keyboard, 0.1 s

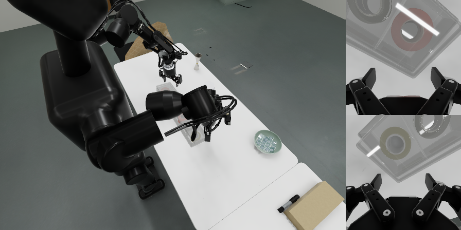R 181 788 435, 13 99 -1, 12 -1 99, 87. L -9 788 794, 8 99 12, -88 1 48, 86. Camera 846, 0 82 57, 100 0 0

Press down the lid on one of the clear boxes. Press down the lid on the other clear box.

R> a4 f2 s2 L> a5 f2 s2
